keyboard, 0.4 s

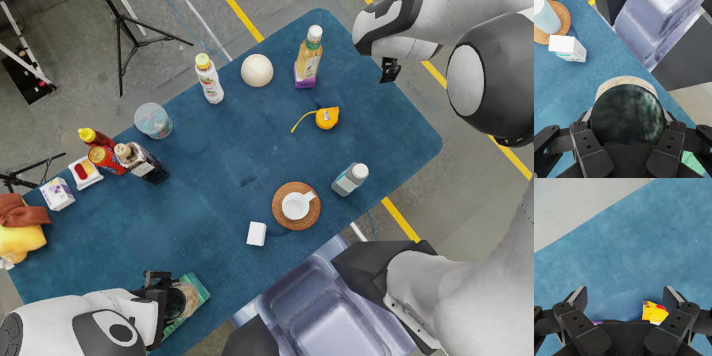R 328 805 507, 2 100 1, 12 0 -99, 85. L -206 708 -123, 33 95 -2, -6 0 -100, 64. Camera 985, 0 98 21, 100 0 0

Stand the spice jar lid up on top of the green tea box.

L> a30 f14 s32 q2 x40
